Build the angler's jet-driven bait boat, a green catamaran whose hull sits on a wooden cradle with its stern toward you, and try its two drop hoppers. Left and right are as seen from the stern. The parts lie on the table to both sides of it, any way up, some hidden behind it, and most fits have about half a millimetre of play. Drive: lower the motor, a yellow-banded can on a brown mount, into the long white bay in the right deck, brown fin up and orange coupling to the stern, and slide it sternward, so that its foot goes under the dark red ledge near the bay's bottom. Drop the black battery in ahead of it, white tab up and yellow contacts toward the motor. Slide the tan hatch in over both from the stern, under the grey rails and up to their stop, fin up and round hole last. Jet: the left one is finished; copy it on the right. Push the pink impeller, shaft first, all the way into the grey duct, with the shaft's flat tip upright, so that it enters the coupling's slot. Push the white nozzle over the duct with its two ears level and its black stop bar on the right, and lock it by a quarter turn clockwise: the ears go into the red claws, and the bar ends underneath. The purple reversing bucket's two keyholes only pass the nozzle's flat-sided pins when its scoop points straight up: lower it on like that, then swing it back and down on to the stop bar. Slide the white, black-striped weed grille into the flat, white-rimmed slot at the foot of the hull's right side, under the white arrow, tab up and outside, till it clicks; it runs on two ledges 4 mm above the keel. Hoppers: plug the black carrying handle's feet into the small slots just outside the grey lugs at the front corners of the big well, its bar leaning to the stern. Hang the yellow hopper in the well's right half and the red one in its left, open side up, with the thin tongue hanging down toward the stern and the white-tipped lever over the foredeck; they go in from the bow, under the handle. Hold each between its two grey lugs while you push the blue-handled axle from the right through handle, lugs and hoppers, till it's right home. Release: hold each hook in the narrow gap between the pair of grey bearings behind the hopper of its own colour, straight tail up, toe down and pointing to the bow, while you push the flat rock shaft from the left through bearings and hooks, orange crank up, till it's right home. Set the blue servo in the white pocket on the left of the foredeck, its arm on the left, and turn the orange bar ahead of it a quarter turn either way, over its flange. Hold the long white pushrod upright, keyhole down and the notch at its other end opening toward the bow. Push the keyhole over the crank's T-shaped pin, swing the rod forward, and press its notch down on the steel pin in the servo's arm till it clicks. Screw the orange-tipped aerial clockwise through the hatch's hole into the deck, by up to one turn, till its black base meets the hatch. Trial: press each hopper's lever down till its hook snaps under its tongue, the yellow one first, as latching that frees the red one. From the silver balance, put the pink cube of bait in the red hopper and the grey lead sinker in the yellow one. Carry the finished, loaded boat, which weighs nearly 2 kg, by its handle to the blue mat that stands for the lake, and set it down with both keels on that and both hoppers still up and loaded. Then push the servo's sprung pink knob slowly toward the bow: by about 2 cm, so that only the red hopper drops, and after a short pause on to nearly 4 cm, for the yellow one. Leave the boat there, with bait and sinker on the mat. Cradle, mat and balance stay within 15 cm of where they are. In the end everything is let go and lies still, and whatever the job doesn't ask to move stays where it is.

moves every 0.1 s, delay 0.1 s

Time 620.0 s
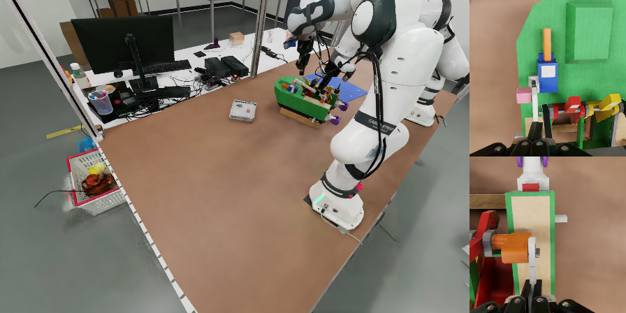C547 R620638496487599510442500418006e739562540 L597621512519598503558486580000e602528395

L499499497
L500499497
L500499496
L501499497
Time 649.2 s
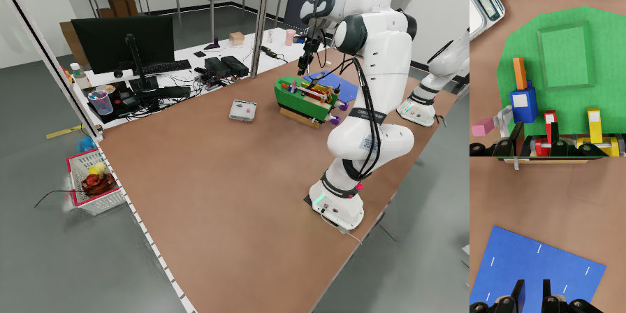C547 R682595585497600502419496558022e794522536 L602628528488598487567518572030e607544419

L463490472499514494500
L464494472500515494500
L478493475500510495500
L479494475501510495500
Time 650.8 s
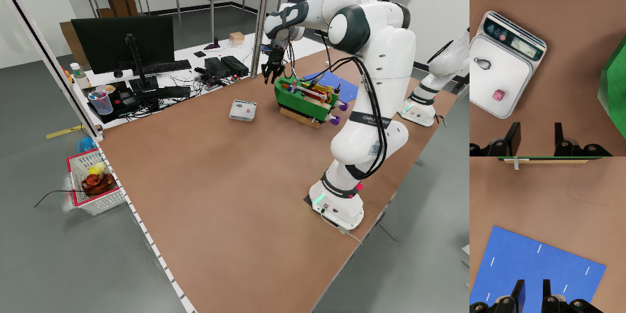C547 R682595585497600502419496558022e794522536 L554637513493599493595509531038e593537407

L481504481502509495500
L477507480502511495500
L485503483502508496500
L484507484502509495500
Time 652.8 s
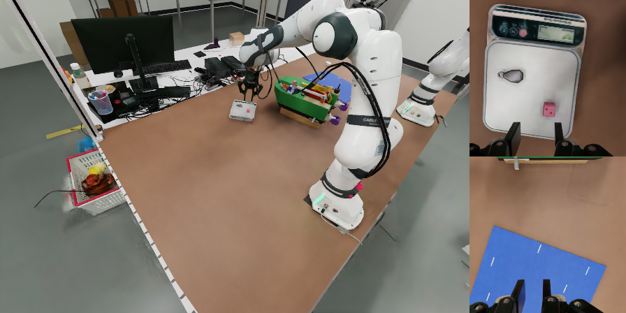C547 R682595585497600502419496558022e794522536 L528658502497600499600503493038e581541407

L510492498501499497500
L510492498501499497500
L510492498501499497500
L509492498501499497500
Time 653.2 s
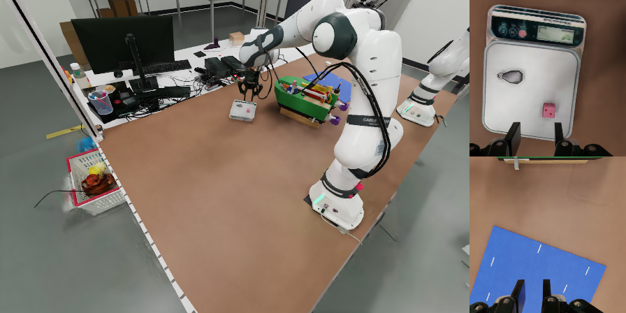C547 R682595585497600502419496558022e794522536 L528658502498600499600502493038e581541407

L507492497
L505493495
L503495495
L502498495
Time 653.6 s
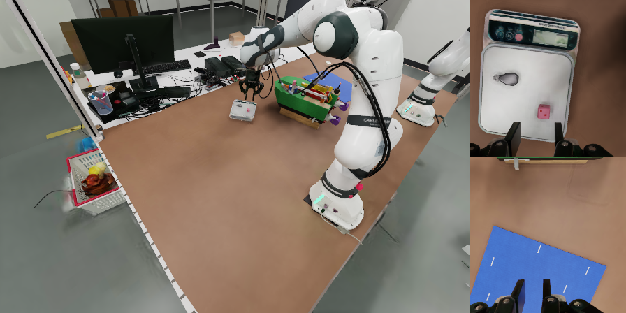C547 R682595585497600502419496558022e794522536 L530657503500600501600500494038e582540406

L502500497
L501501498
hold
hold
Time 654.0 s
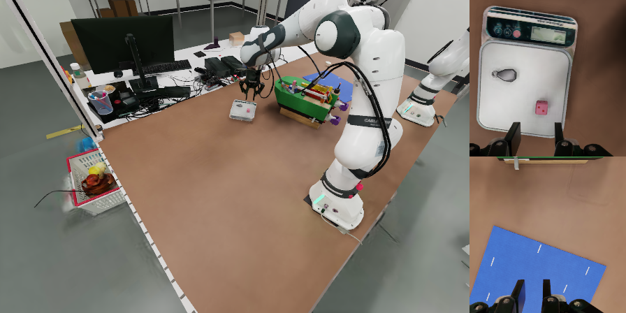C547 R682595585497600502419496558022e794522536 L530656502500600500600500494038e582539405

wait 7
L499513501500501500500
L499525500500503500500
L499525500
L498531501
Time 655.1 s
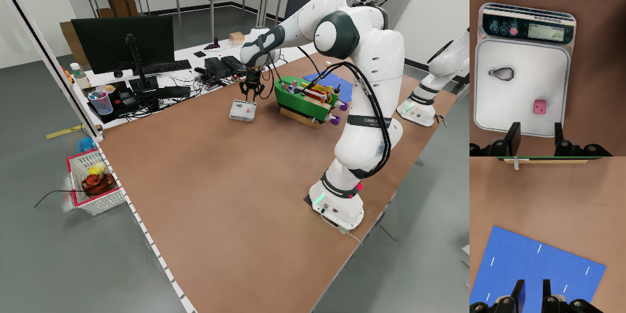C547 R682595585497600502419496558022e794522536 L531659501501600499600499493038e581540406

L497531503
L497530503502502502500
L497527503502502502500
L496523503502502502500
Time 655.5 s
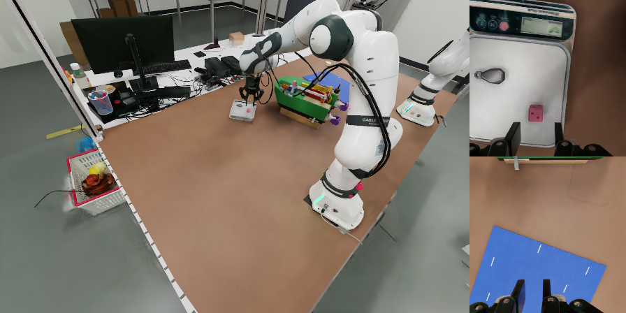C547 R682595585497600502419496558022e794522536 L531666500502600499600498491038e580542408

L495519503502502502500
L495516503502501502500
L495515503502501503500
L495514503502501503500
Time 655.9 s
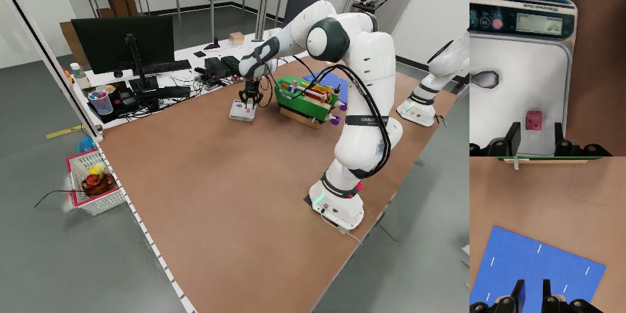C547 R682595585497600502419496558022e794522536 L531671500502600499599498490038e579544410

L496515503501501503500
L496514503
L495511503501501503500
L495508504501501503500
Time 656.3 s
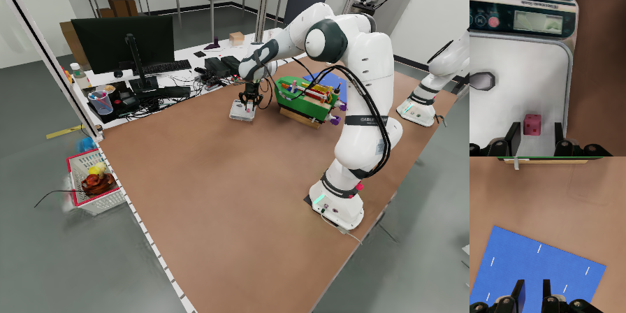C547 R682595585497600502419496558022e794522536 L532674500503600499599497490038e578545410

L495506504502501503500
L494505504502501503500
L495505504502501503500
L496505502
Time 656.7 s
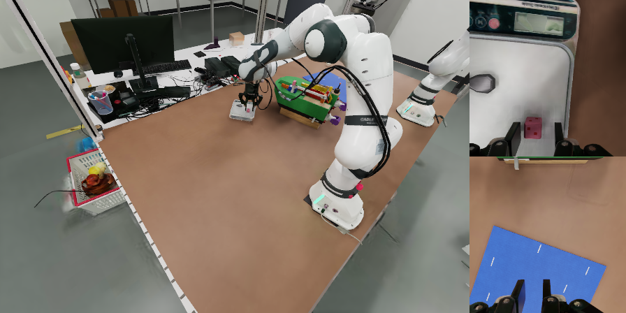C547 R682595585497600502419496558022e794522536 L531674501502600500599498490038e578545411

L497504500
L498502499
hold
hold
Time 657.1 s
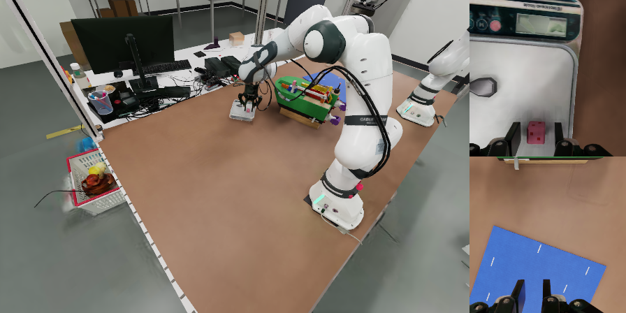C547 R682595585497600502419496558022e794522536 L531676501500600501599500489038e578546411

hold
hold
hold
hold
L501499500499499500462
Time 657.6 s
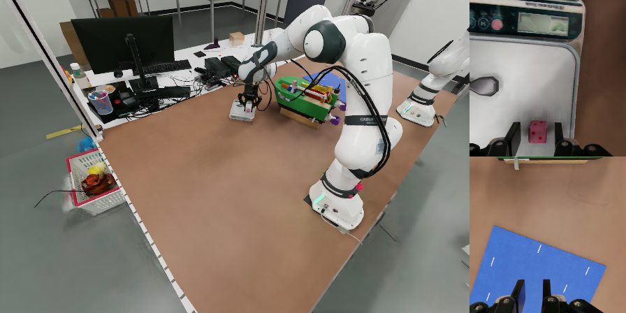C547 R682595585497600502419496558022e794522536 L530676501500600501599500489038e578546411

L501499500499499500462
L501484500499499500465
L501468500499499500475
L505447499499502500483
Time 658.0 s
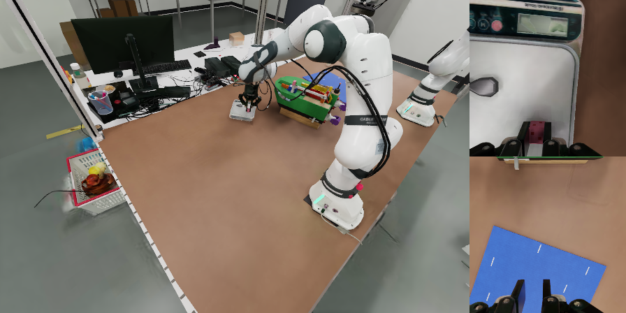C547 R682595585497600502419496558022e794522536 L530675502500600501599500489017e578545411

L510431498499504500483
L521425497500512501483
L530425497500519501490
L539434494500525501490
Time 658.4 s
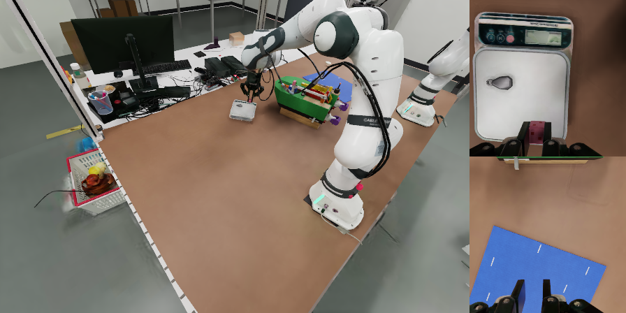C547 R682595585497600502419496558022e794522536 L532657503498600502599503484017e583539405

L544444492499528501490
L547453490499529502490
L547459490498529502490
L548464490498529503490
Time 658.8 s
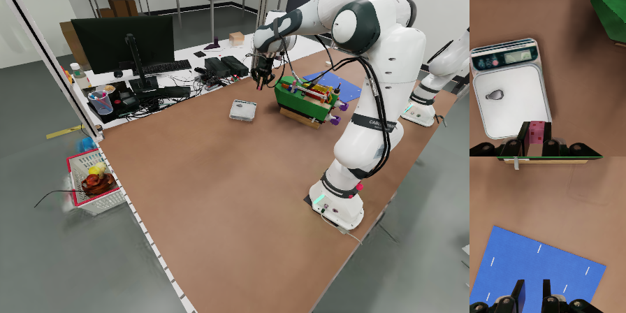C547 R682595585497600502419496558022e794522536 L544639505496600505591506460017e590531397

L549466490498530503490
L548470490498529503490
L546472490498528503490
L534480490498522503490
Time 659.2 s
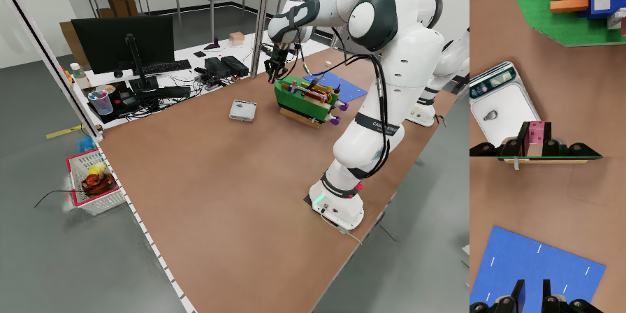C547 R682595585497600502419496558022e794522536 L558629505494600506577509437017e597527391

L534482490498521503490
L536482491497523503490
L530486492497519502490
L534485492497521503490
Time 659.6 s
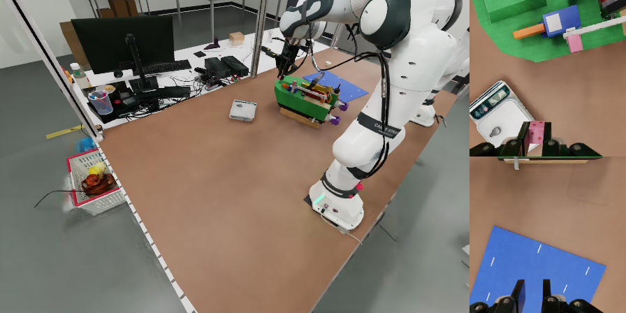C547 R682595585497600502419496558022e794522536 L569624505492599508562511423017e602525387

L536484493497523504490
L529487493497519503490
L534487493497520504490
L537486493497523504490
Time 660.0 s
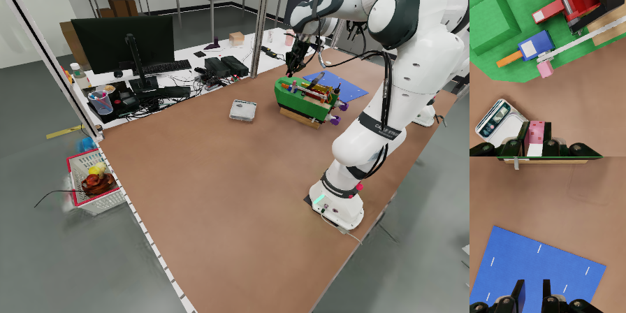C547 R682595585497600502419496558022e794522536 L579620506490599509547513412017e605524384

L529490493497519503490
L533489493497521504490
L535489493497523505490
L528491493497519504490
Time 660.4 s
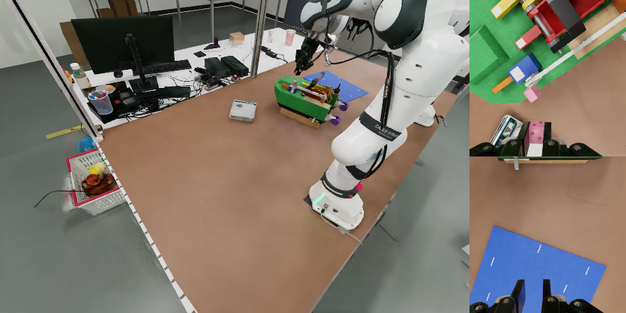C547 R682595585497600502419496558022e794522536 L589617506488599511529514405017e608523381

L532491493496520504490
L535491493496523505490
L541492494496526506490
L545492495496528507490
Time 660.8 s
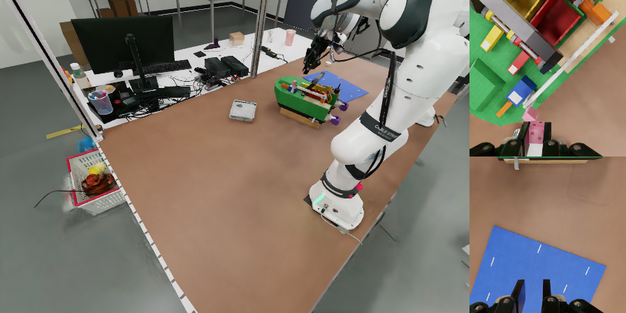C547 R682595585497600502419496558022e794522536 L600614506487598513509514401017e610522379

L545494495495528507490
L543495495495529507490
L541498496495529507490
L539499497494529507490
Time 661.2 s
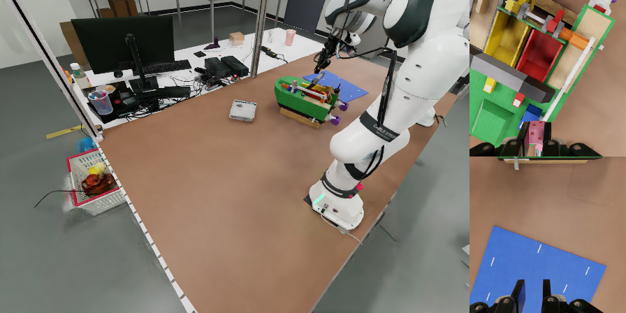C547 R682595585497600502419496558022e794522536 L614613506484598515482512402017e613522378

L536502498494528508490
L535506499494528508490
L530514501494525507490
L526521502494523506490
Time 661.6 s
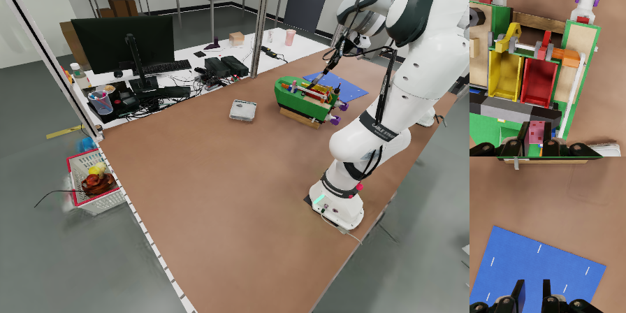C547 R682595585497600502419496558022e794522536 L625613506481597516459507409017e615522378

L514529504495516504490
L506534506497510502490
L501527507498506500490
L500526507499505500490
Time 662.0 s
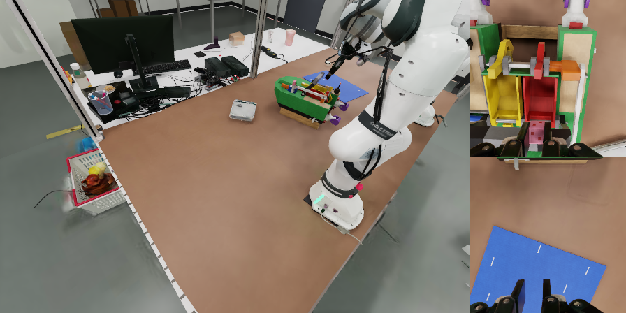C547 R682595585497600502419496558022e794522536 L630621506479596516444501417017e615523382

L498523507499503500490
L497521506
L497516505
L497514506
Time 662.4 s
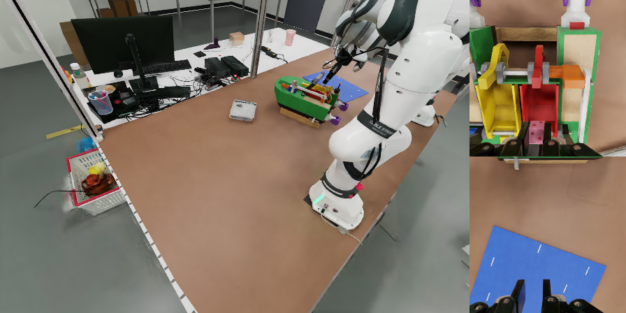C547 R682595585497600502419496558022e794522536 L630627506479597515442500419017e614524385

L498512506
L498512506
L498512505
L498512505
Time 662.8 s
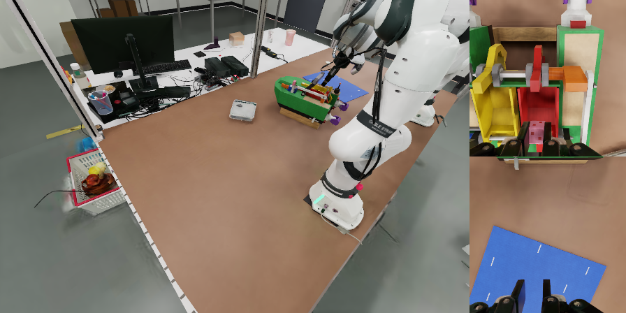C547 R682595585497600502419496558022e794522536 L630630507479597515442500419017e613525387

L498512505
L498511505
L499508505
L499506505
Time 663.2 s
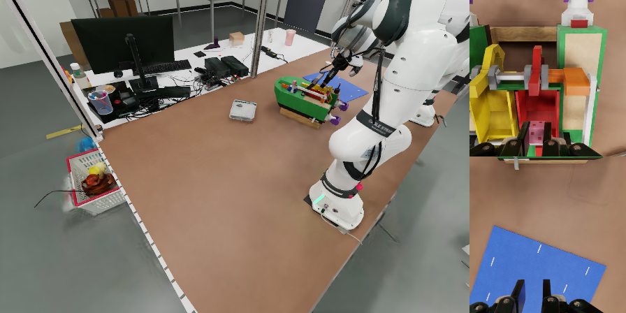C547 R682595585497600502419496558022e794522536 L629633507479597515442500419017e613525388

L499504504
L499502504
L499502504
L499502504
L499502504
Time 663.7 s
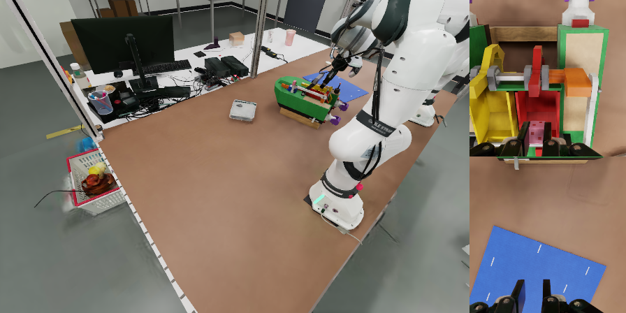C547 R682595585497600502419496558022e794522536 L629634507479597515442500419017e613525389

L500502503
L501501502
L502500501
L502499501
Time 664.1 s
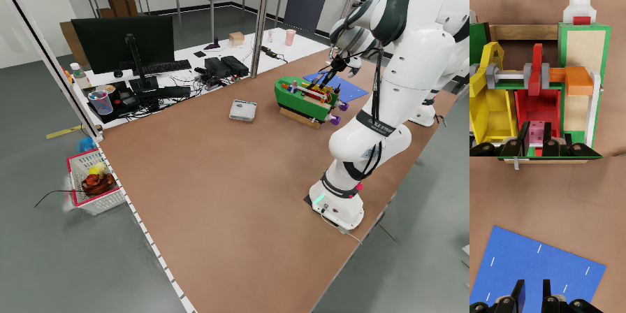C547 R682595585497600502419496558022e794522536 L629635508479597515442500419017e612525389

L502498501
L502498501
hold
hold
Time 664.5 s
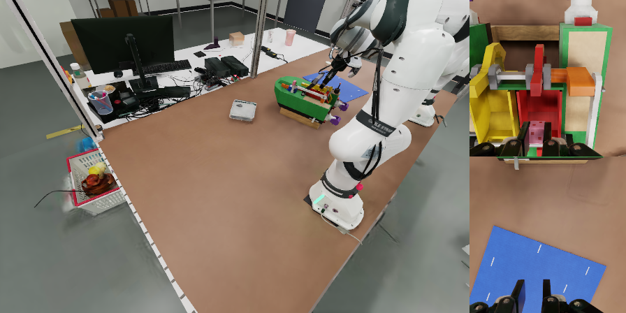C547 R682595585497600502419496558022e794522536 L629634508479597516442501419017e612525389

hold
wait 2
L498509500
L497518501
L496525502
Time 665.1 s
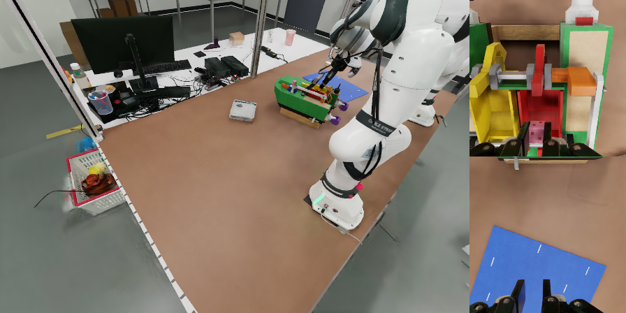C547 R682595585497600502419496558022e794522536 L629635508479597515442500419017e612526390

L497528503
L498523502
L498520502
L497516501
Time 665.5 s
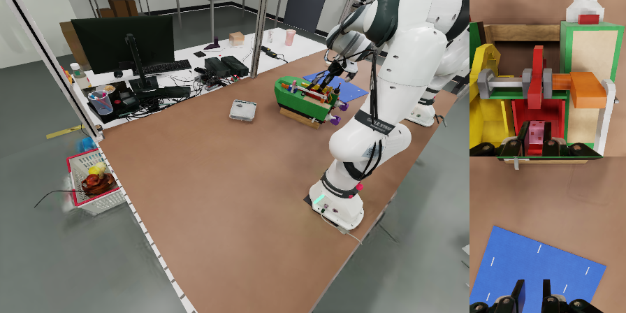C547 R682595585497600502419496558022e794522536 L628642509479597514442499419017e611527394

L497514501
L496512500
L496510500
L496510499
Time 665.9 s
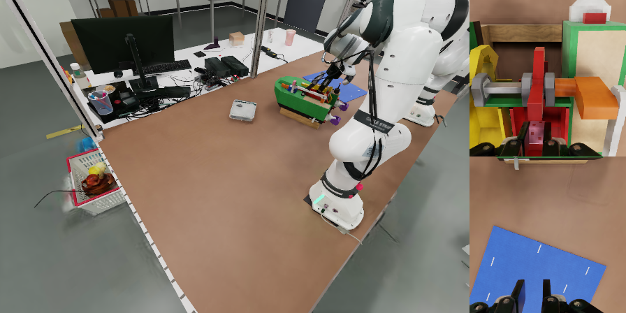C547 R682595585497600502419496558022e794522536 L628646510479597514442499419017e610528397

L496510499
L497511499
L497509498
L498506498
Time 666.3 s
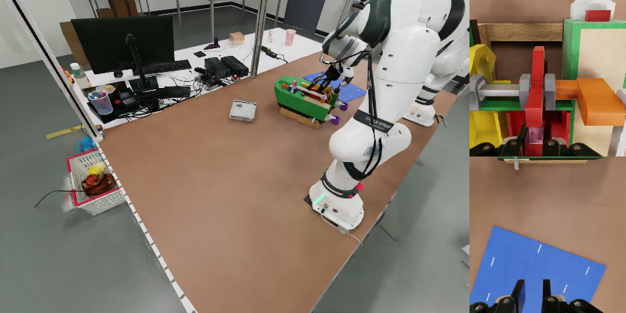C547 R682595585497600502419496558022e794522536 L628648510479597514442499419017e610529398

L498503498501501500514
L498502498501501500506
L498501498501501500506
hold
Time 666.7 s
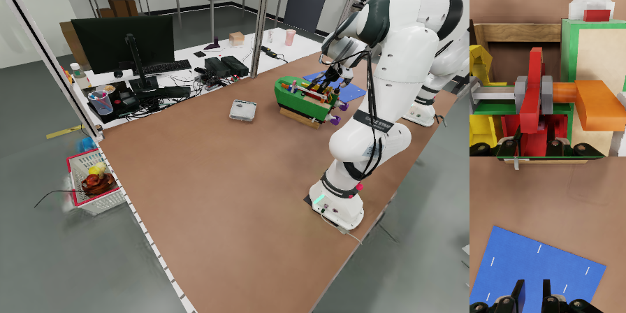C547 R682595585497600502419496558022e794522536 L627650510479597514442499419023e610529399

hold
hold
L500498499
L500497498
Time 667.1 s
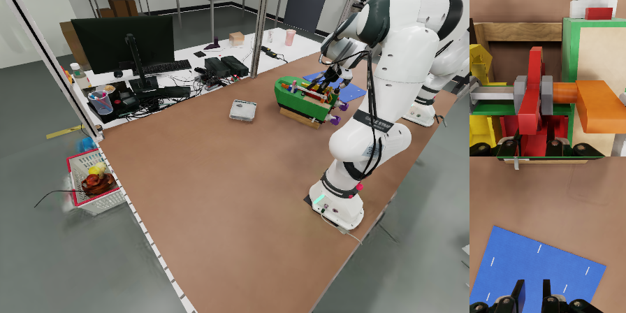C547 R682595585497600502419496558022e794522536 L627650510479597515442500419023e610529399

L500497498
L500497498
L500498499
hold
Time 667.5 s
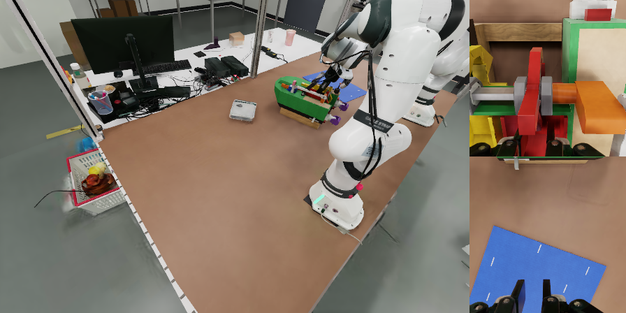C547 R682595585497600502419496558022e794522536 L627650510479597515442500419023e610529398

hold
hold
hold
L500492499
